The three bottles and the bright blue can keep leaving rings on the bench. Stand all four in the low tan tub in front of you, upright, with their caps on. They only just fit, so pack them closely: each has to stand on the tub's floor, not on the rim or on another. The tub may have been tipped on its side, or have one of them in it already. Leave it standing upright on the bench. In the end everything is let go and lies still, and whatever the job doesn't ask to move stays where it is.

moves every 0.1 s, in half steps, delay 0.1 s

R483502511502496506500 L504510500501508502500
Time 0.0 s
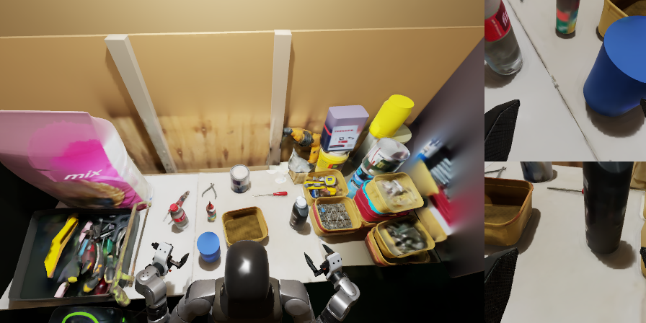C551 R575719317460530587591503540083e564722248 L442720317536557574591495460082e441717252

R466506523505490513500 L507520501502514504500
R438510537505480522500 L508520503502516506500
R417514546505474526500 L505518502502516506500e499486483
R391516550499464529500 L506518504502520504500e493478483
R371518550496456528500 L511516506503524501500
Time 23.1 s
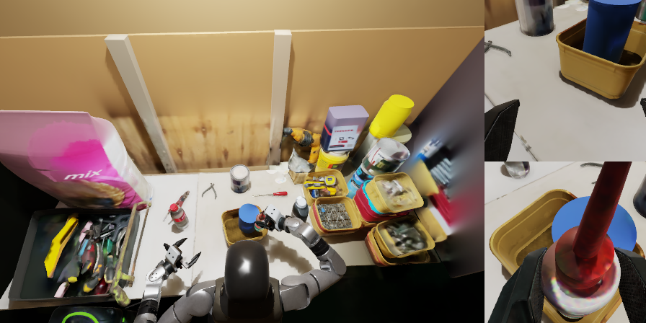C551 R519717348425551541549502587042e582699297 L454725322561526575578499437083e434696246

R500552500
R498550501
R498550501
R497552499
R499552498
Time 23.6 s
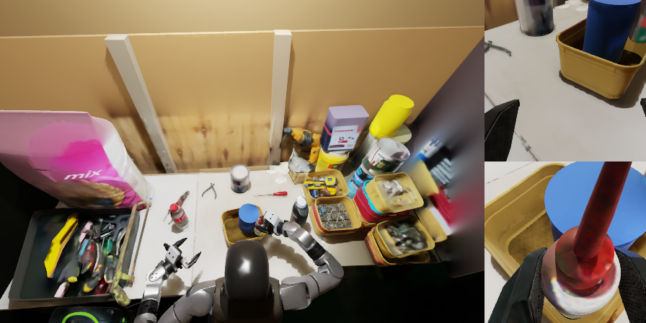C551 R520729348425552541550503587042e582705294 L454725322561526575578499437083e434696246

R499546498
R497540499
R497534497
R496530495
R498528494
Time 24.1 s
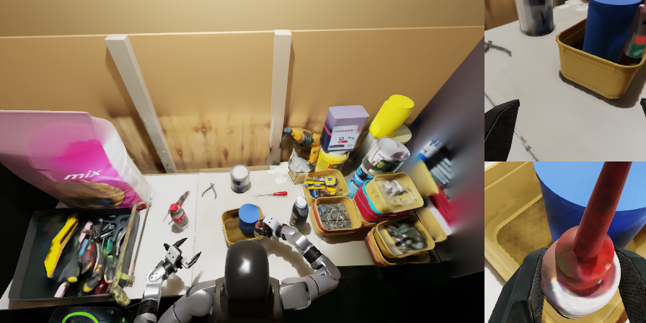C551 R520738348425552542550502587042e580709292 L454725322561526575578499437083e434696246

R496528495
R496520495
R498514494
R501512491
R501512491
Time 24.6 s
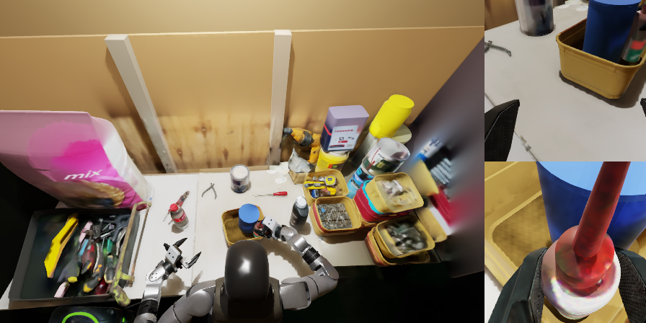C551 R519741348424550542549501587042e579711291 L454725322561526575578499437083e434696246

R501512491
R501512491
R501512491
R501512493
R501512493
R501510493
R502510495
R502510495
R502510495
R502510495
R502510495
R502510495
R502510495
R502510495
R502510495
R502510495497500497515 L479502513501492497500
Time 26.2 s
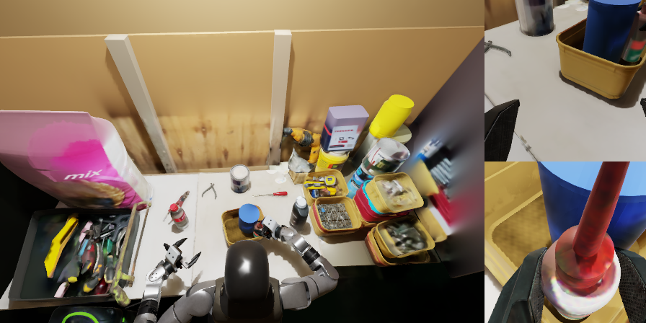C551 R519741348424550542549501587042e580711291 L454725322561526575578499437083e434696246

R502510495497500497515 L459502526502486495500
R520494485497500499510 L429506543501476493500
R531462487 L409508551501470491500
R547446473 L409508551498468494500
R550434468505498507500 L415510545496470495500
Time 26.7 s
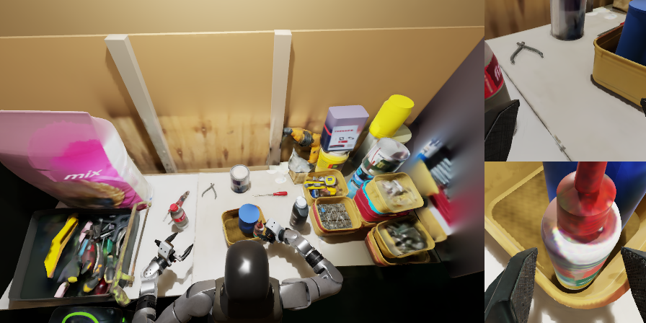C551 R525743344428556541550502586056e582709288 L442725331551522583586497449083e433700251

R538438482508500510500 L437508535495476498500
R522446495512504512500 L452506529497480499500
R509456507514506513500 L456506534496480502500
R510464509514508512500 L451506543497478503500
R508468514513510510500 L455508547494476507500
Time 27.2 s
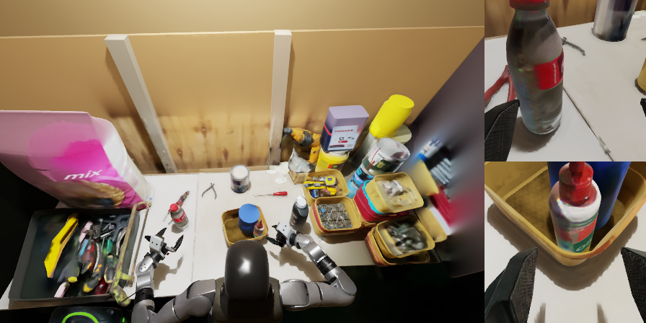C551 R534736340427552544553502585056e587701279 L430727339536523591593495464083e431702256

R510472513511512511500 L460512545494476507500
R510472513511512511500 L478508529495486504500e499510518
R512474512513512510500 L490504513497494503500
R512472512513510510500 L494500502
R512472512513510510500 L497494503
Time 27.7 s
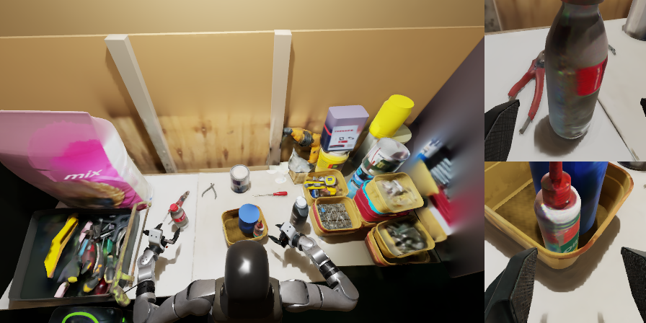C551 R537734341429547553560501580056e588701276 L424730345524527593597496476083e430704261

R512472512513510510500e497512484 L499492503
R512474512511512511500e496514484 L499492503
R513476514512512508500 L499494503
R514478512511510506500 L501496502
R514476512512510508500
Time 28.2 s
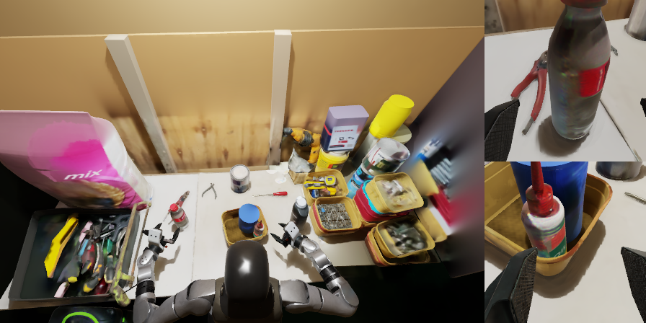C551 R540732342431540561567502574056e587703272 L424729345524527593597497476083e430704261

R515476511512510508500
R515478511512512508500
R515478511512512508500
R518478512512514508500
R520476511514514507500
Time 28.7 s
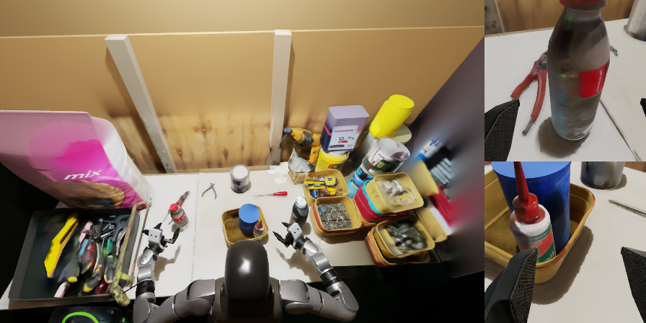C551 R543730343435533568573502569056e586704269 L424729345524527593597497476083e430704261

R513478510511510506500
R506482508508504503500
R502486506507500501500
R502488506
R502488506
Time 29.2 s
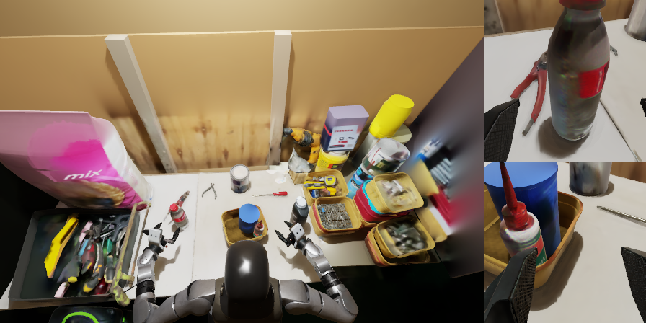C551 R545729344437529572576502565056e586705267 L424729345524527593597497476083e430704261

R500488504
R499490503
R499492503
R498494501
hold
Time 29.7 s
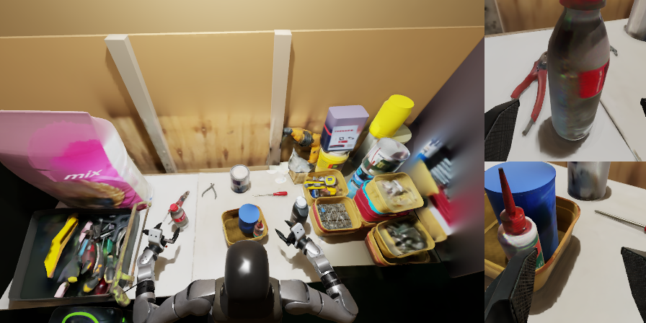C551 R545727345437527573576501565056e586705267 L424729345524527593597497476083e430704261

hold
hold
hold
L503506518500504500500
L508510536500510500500
L509524546497510499500
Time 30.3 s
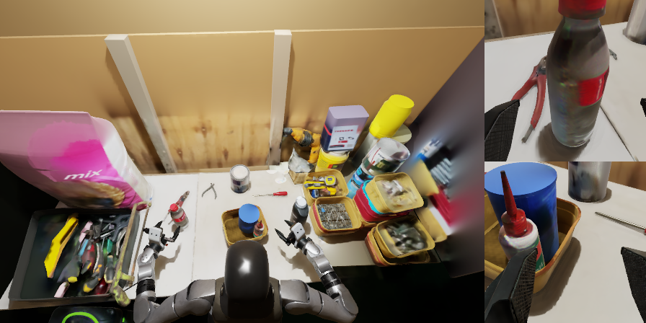C551 R545727345437527573576500565056e586705267 L425728348526525593597498474083e430705263

L511536547494508500500
L514540548492504501500
L516542548491500499500
L514538538491498499500
L511532532493498499500
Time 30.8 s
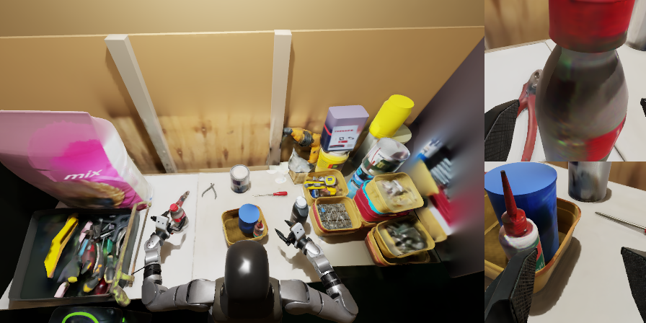C551 R545727345437527573576500565056e586705267 L428731361531524592595499469083e431709275

L506524515494500500464
L504518505496500500464
L502512499496500500478
L502510499497500499487
L504510498497500499487
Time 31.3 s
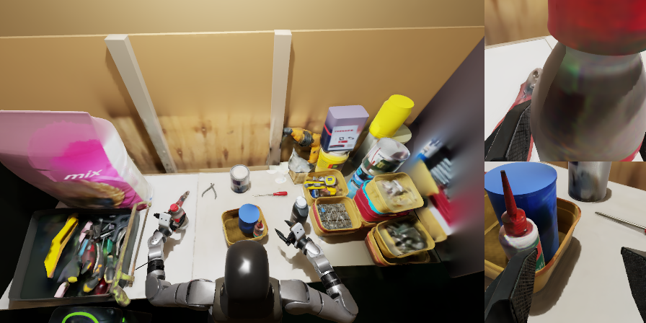C551 R545727345437527573576500565056e586705267 L429733364530526592595499469060e431711279

L504510498497500499487
L506484500497502499490
L511460500
L546430507499514498490
L579402517507522497490
L609396517507532495490
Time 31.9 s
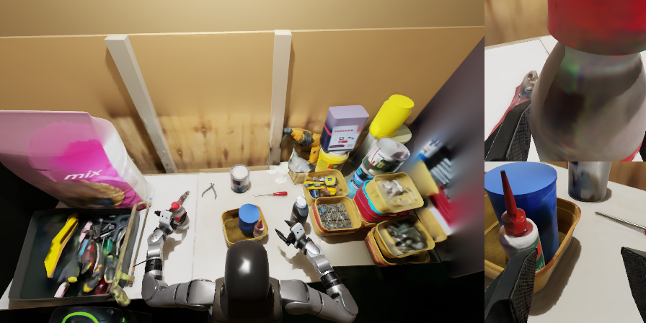C551 R545727345437527573576500565056e586705267 L433728364533529590594498466060e430707279

L623396513507536495490
L635406506507540497490e502486536
L640422497506544498490e508494544
L644448487502548499490
L643466479501550502490
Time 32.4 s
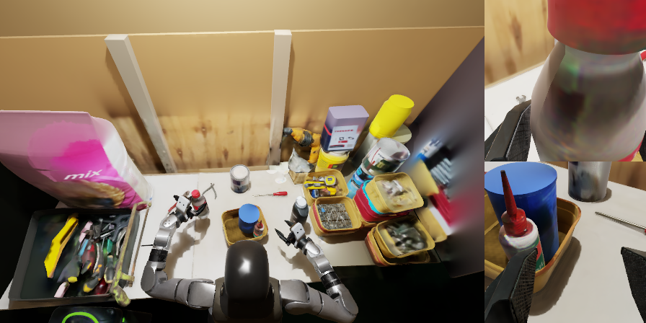C551 R545727345437527573576500565056e586705267 L461707367559524577580498440060e430703286

L627492472498546501490
L608504472498540501490
L574508480499528503490
L555502486501522502490
L547500487501518502490
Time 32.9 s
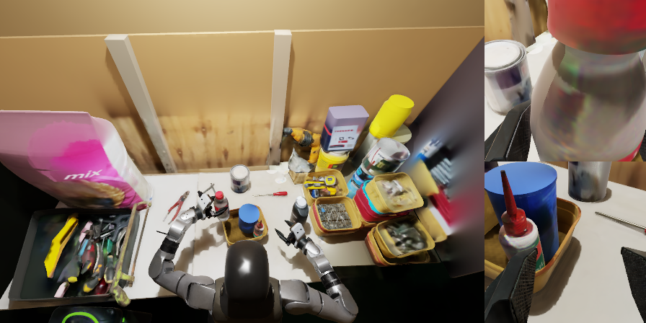C551 R545727345437527573576500565056e586705267 L485706363578526556559497419060e433703295

L549498488503520501490
L534496492503514501490
L518494497504508500490
L504492500
L503488501
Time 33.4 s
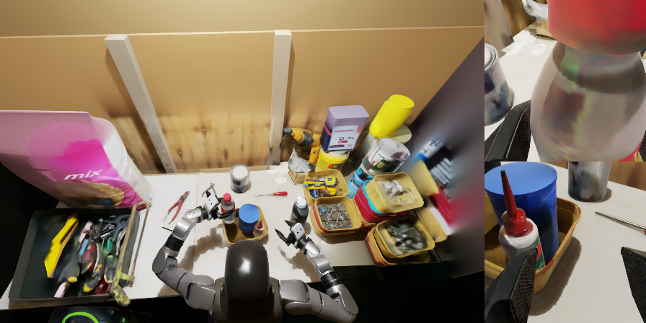C551 R545727345437527573576500565056e586705267 L492708360583528548551497414060e435704298

L503486501
L503486501
L503488501
L501490502
L501492502
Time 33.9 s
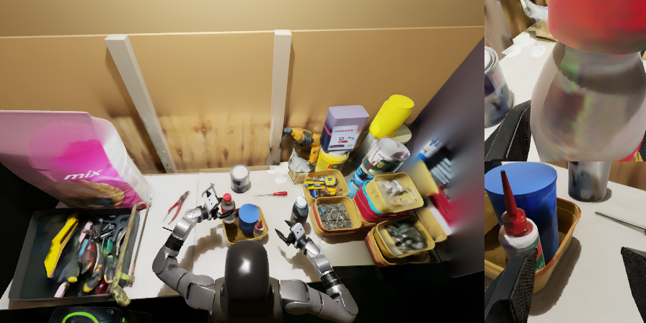C551 R545727345437527573576500565056e586705267 L492707360583527548551498414060e435704298

L501496502
hold
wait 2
L507504497501498502490
L514506492502500504490
L514526492
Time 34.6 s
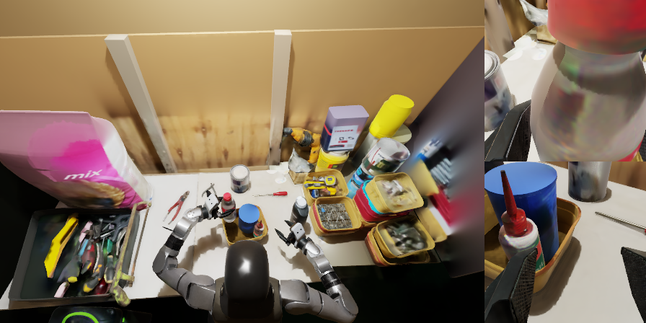C551 R545727345437527573576500565056e586705267 L493706361583526549551499414060e435704298

L508550494
L503566497
L499572498
L499574498
L499574498
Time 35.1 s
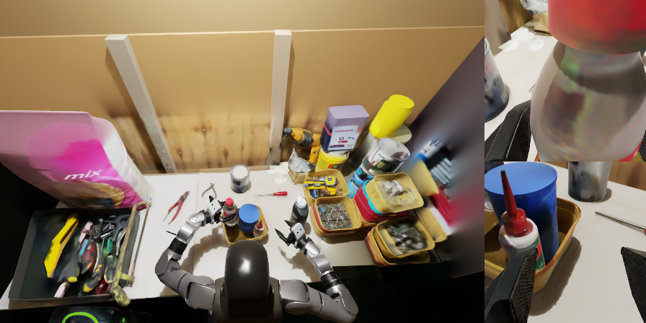C551 R545727345437527573576500565056e586705267 L494717360583526549551500414060e436709296

L497564499
L496556500
L496548500
L496542500
L497538499
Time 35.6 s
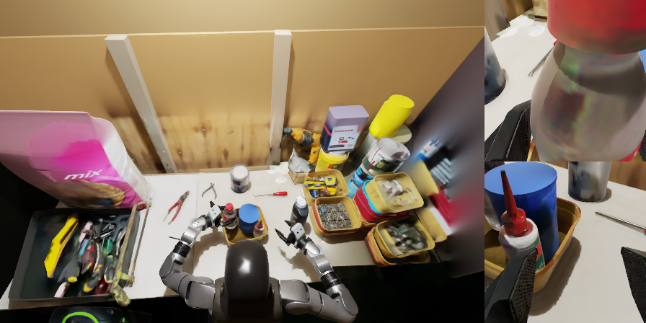C551 R545727345437527573576500565056e586705267 L493729361583526549551501414060e439715294

L498538496
L498528496
L498518496
L498518496495498504523
L498518496495498504523
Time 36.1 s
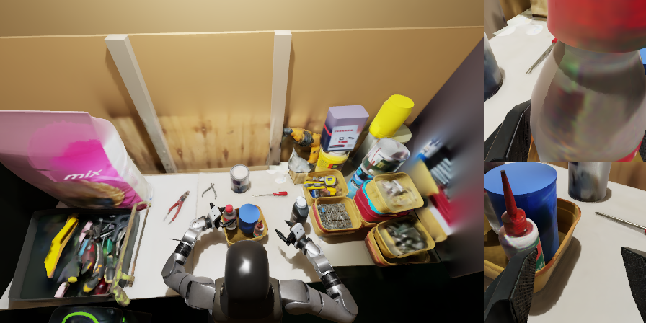C551 R545727345437527573576500565056e586705267 L493732361584525549550501413063e440716294

L501514493494500502516
L502508495
L500504496
hold
hold
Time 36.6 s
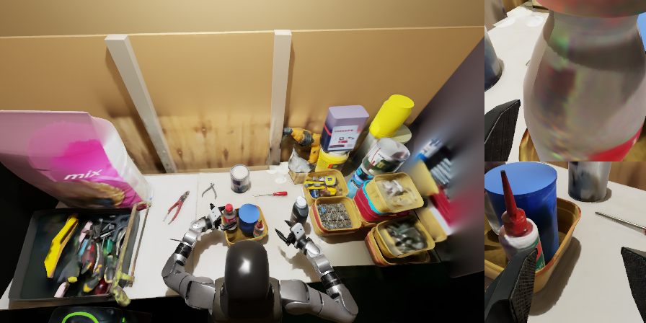C551 R545727345437527573576500565056e586705267 L493734361583528549551500414081e440716294

hold
hold
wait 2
R504500500502508499500 L480494489
R508500499504516498500 L462488477
R513498499508526499500 L442474466
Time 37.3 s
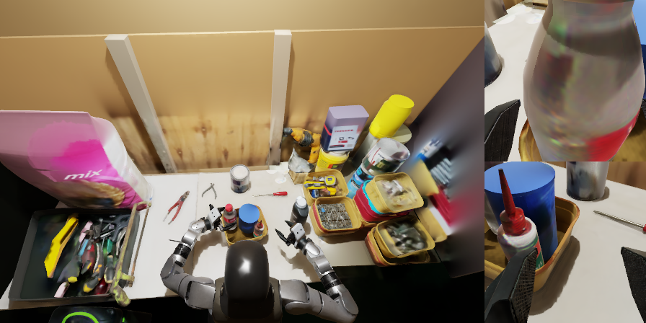C551 R545727345439527575578501563056e585705266 L491735359582529549551500414081e439716292

R517496499514532496500 L436464462
R525494498517542495511 L444466471505498496500
R532492498520550496511 L458470483507494495500
R536490498521554498518 L467476490505492496500
R540490498522556500513 L469482494504490498500
